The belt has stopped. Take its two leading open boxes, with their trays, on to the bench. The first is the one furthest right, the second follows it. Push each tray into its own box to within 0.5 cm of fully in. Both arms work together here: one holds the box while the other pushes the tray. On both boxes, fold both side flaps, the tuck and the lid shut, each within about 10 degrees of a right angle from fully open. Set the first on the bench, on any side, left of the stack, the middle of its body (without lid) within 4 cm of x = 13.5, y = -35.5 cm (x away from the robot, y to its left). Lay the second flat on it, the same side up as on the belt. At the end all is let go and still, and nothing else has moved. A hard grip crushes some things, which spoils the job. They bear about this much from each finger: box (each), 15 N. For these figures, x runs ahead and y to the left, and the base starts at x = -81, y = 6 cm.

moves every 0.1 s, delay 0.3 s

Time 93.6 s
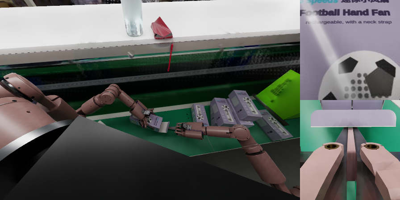C552 R526647307424558529536501593000e621618229 L508649314565572475465500406078e400618312 E520553

R487496505
R487497505
R493498502
R498499500
hold
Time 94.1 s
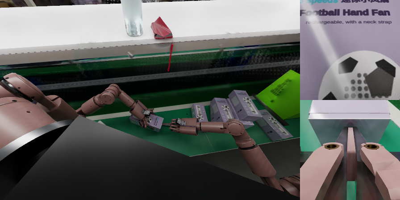C552 R518643310423557529536500593000e616618234 L508649314565572475465500406078e400618312 E520553

hold
R504499499500500500520 L500512500
R508498497500500500520 L500523500
R510498496500500500536 L499528499
R510499496500500500524 L499528499
R505500498500500500523 L499519500
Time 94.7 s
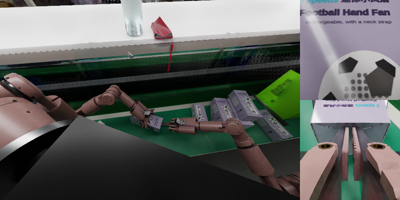C552 R518642310423558529535500594010e615617235 L509652314566571475464500407078e400618311 E520553

R501501500500500500513 L499510500
R500501501500500500517 L500504500501500500509
R500501500500500500512
R499501500500500500517 L500500500500500500514
R499501500500500500512
